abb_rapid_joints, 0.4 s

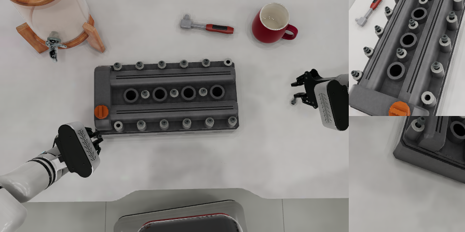R joints 20 79 -102 -68 -99 -68 71, 371 -318 94, 25 33 -91, 92 20 33, 22. L joints -6 -79 120 123 137 60 -155, 295 180 132, 40 -32 -86, -90 -32 -30, 12. Camera 160 12 972, 20 -2 -98, -10 -99 0
T_ROB_R: MoveAbsJ [19.8,78.5,-102.1,-68.5,-99.0,-67.9,71.0], vmax, fine, tool0;
T_ROB_R: g_MoveTo 21.8;
T_ROB_L: MoveAbsJ [-6.1,-78.8,120.4,123.4,137.0,59.8,-155.2], vmax, fine, tool0;
T_ROB_L: g_MoveTo 11.7;

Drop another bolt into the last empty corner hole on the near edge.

T_ROB_R: MoveAbsJ [25.6,79.4,-109.7,-67.2,-109.8,-65.6,66.9], vmax, fine, tool0;
T_ROB_R: g_MoveTo 22.8;
T_ROB_L: MoveAbsJ [3.7,-88.9,119.2,121.9,143.9,50.9,-160.6], vmax, fine, tool0;
T_ROB_L: g_MoveTo 0.0;
